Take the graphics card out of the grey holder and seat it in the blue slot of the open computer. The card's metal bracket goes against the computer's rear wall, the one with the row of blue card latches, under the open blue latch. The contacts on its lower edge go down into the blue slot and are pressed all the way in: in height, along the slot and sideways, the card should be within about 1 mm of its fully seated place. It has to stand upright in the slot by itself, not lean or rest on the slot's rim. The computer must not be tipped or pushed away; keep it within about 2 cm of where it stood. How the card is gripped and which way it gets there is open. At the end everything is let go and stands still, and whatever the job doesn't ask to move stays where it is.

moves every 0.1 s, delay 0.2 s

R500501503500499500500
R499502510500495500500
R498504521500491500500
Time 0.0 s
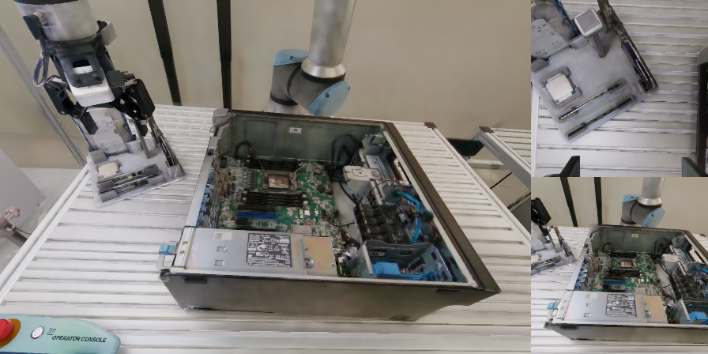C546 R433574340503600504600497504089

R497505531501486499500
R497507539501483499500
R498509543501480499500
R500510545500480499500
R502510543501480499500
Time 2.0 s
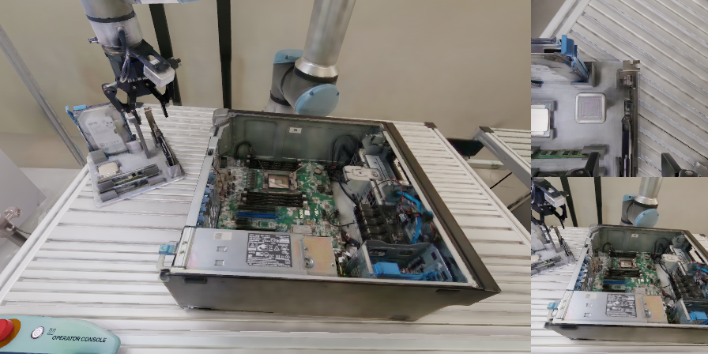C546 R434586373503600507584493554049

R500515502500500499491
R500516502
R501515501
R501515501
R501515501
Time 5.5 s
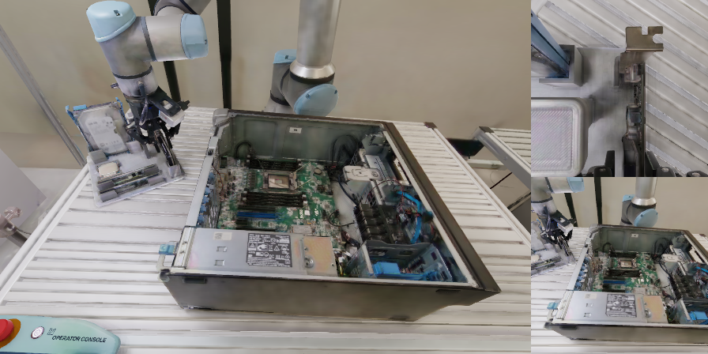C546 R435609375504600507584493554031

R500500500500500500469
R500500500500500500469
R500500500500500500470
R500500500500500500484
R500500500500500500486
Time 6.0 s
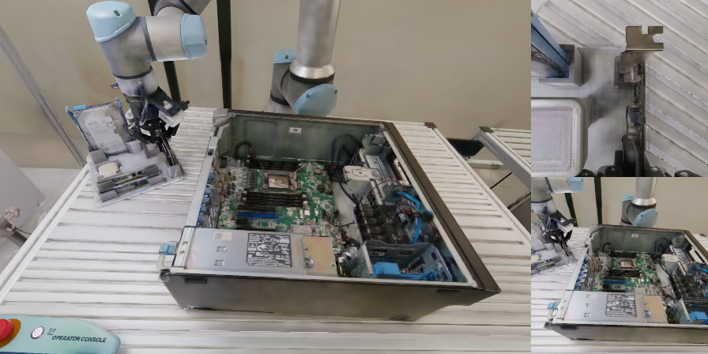C546 R435609375504600507584493554015

R500500500500500500486
R500494500500500500486
R500488500
R499484499
R499483498
R499483498
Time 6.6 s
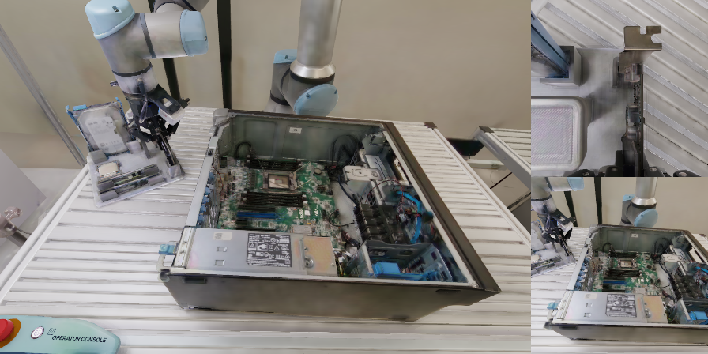C546 R435606375504600508584492554015

R499482498
R498482498
R498482498
R499483498
R499489499
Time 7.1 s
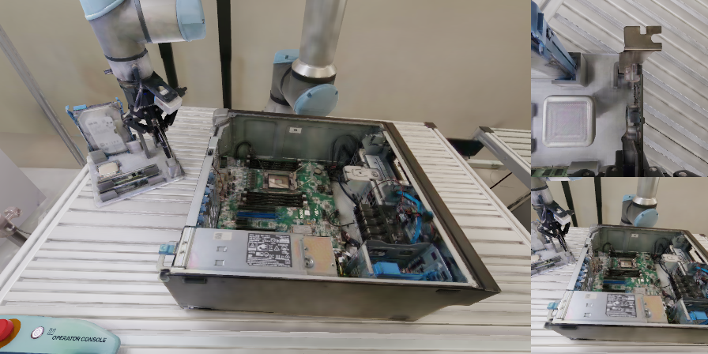C546 R435599375504600508584492554015

R499494499
R499498500
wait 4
R498490499
R494466496
R492436493
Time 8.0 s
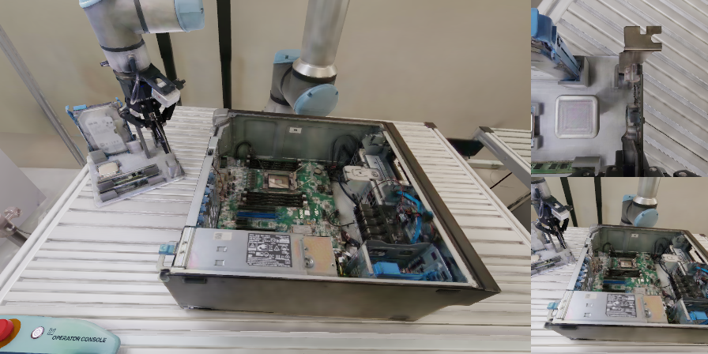C546 R435596374504600507584493554015

R494415492
R501416494
R504438497
R504470499
R502492500
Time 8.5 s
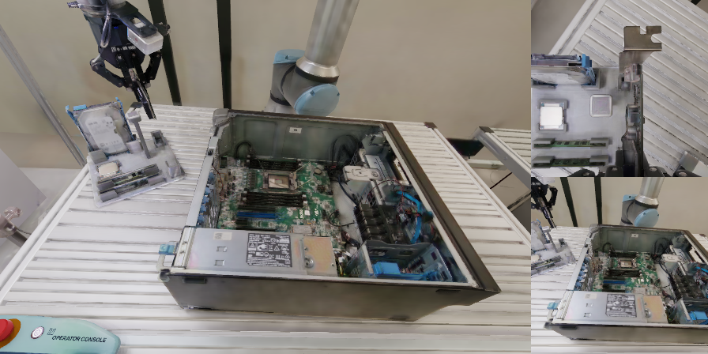C546 R433564372504600507584493554015

hold
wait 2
R504500494500498500490
R515500478499492500490
R533500456499483500490
R552500437498474500490
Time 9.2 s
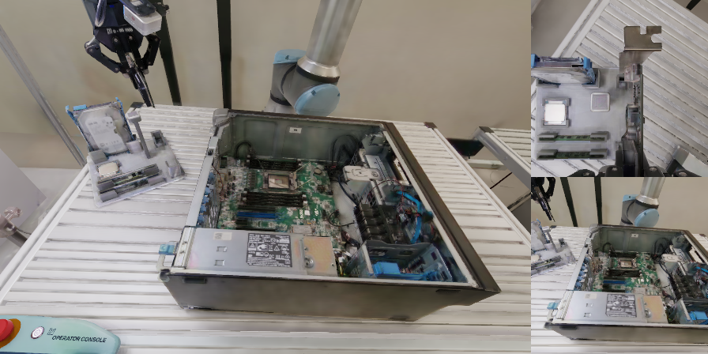C546 R435562370504600507582493556015

R570500427498467500490
R585500425497463500490
R598499430497462500490
R605499439497462500490
R603499452497464499490
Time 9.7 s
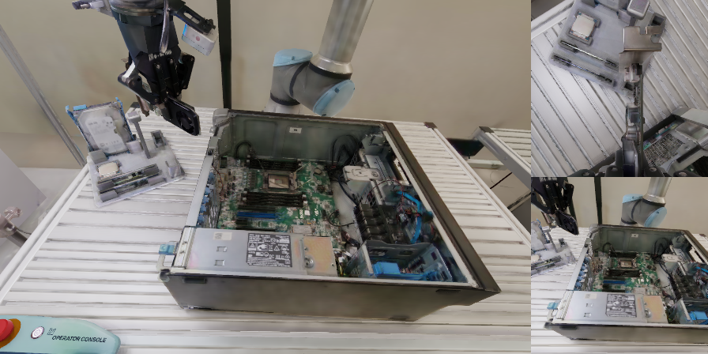C546 R467562339501600505546496589015

R593500466498468499490
R575500478498476499490
R549500488499485500490
R521500495499493500490
R505501500
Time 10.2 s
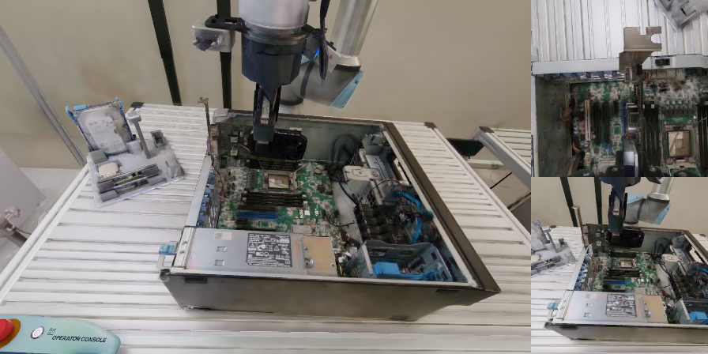C546 R505561324500600501503499600015

hold
hold
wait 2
R498509498
R496532495
R493563493501501500490
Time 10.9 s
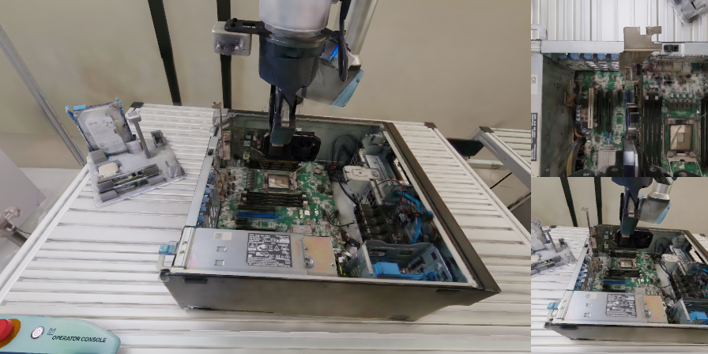C546 R506562324500600501500499600015

R493585497
R495589503
R498578508
R500553508
R500525505
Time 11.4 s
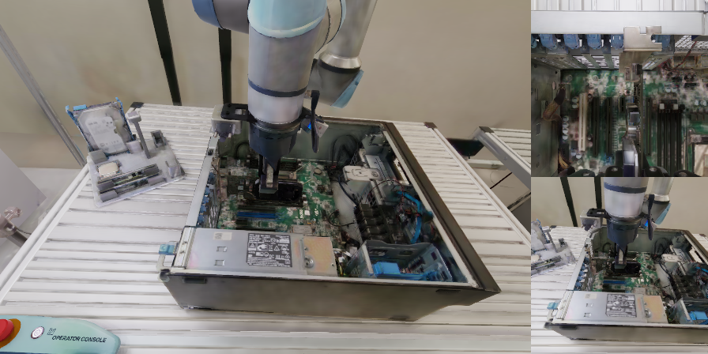C546 R504595323500600501501499600015

R500506502
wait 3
R498502500501501500490
R496504500
R494504500
R494503500
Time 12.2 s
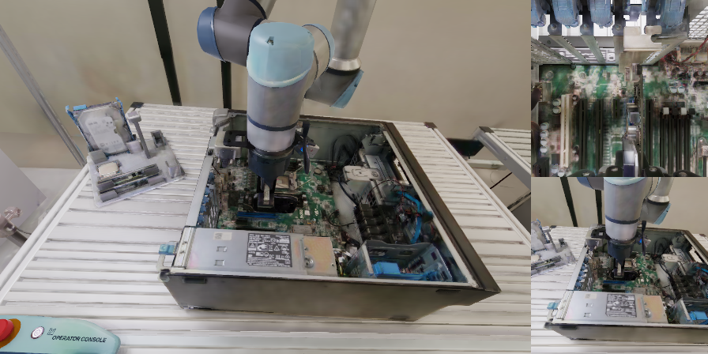C546 R504601325500600503502497600015

R495503500
R496504500
R497503500
R498503500
R499503500
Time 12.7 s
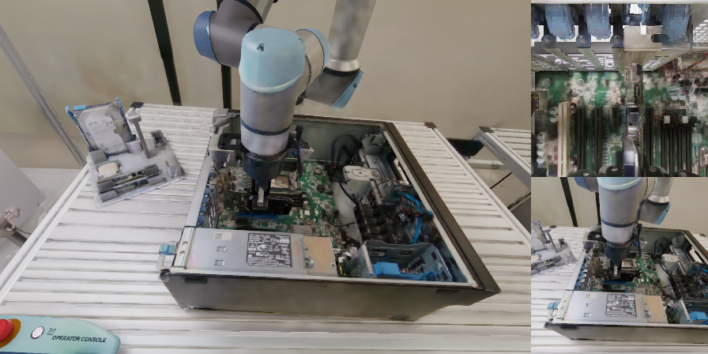C546 R501603325500600502502498600015

R499504500
R499504500
R499503500
R500503500
R500503500
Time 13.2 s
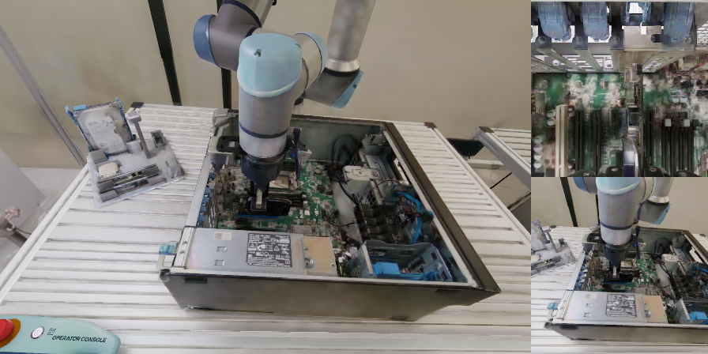C546 R501604325500600502502498600015

R500503500
R500503500
R500503500
R500503500
R500503500
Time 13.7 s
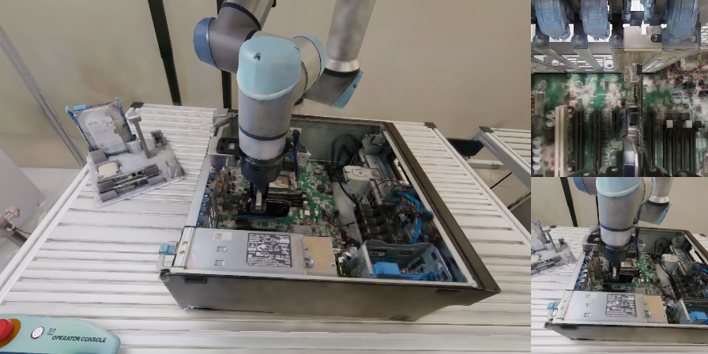C546 R501605325500600502502498600015

R500503500
R500503500
R500502500
hold
hold
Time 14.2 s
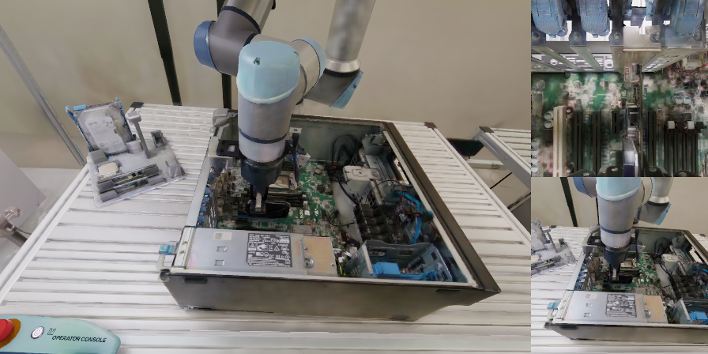C546 R501606325500600502502498600015

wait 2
R500501501500500500529
R500501501500500500529
R500501501500500500529
R500500499500500500520
R500500499500500500508
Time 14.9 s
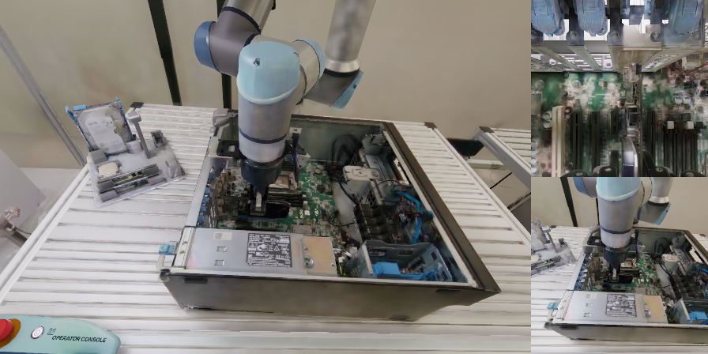C546 R501606325500600502502498600035

hold
hold
R499491499
R498471497
R498445496
R499428497
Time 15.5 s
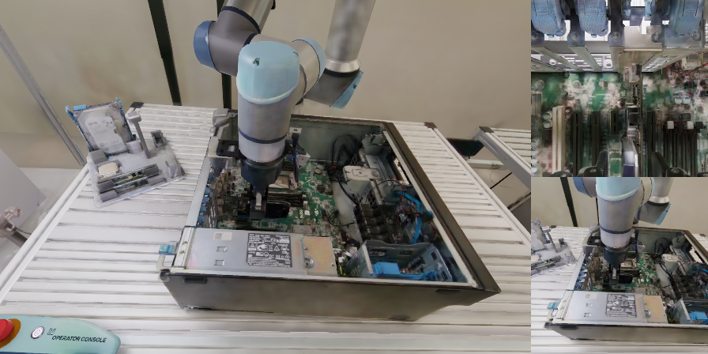C546 R501604325500600503502497600044

R501428501
R502447503
R501473503
R500493501
hold
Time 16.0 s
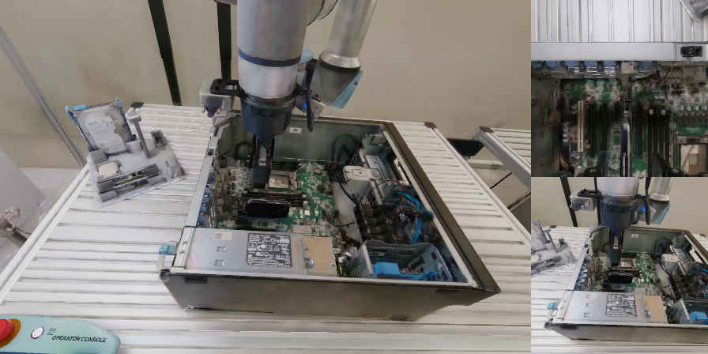C546 R501578325500600502502498600044

hold
hold
hold
hold
hold
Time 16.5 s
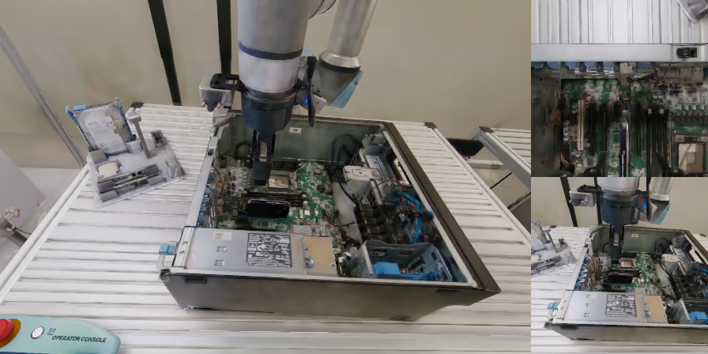C546 R501578325500600502502498600044

hold
hold
hold
hold
hold
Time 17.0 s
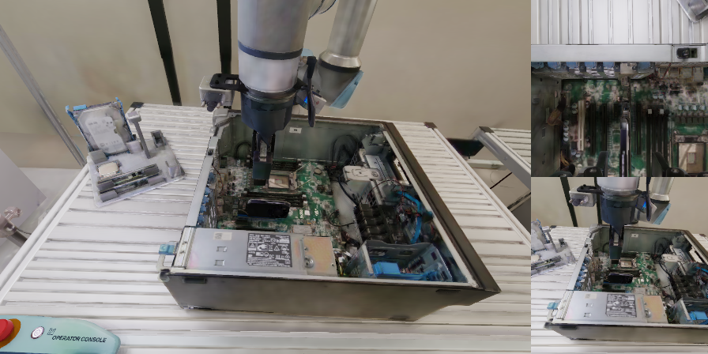C546 R501578325500600502502498600044

hold
hold
hold
hold
hold
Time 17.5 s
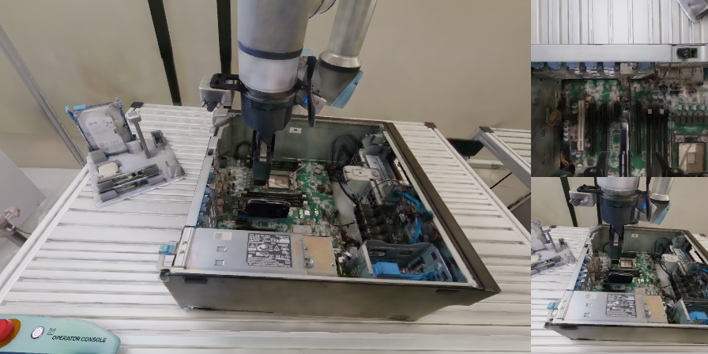C546 R501578325500600502502498600044

done
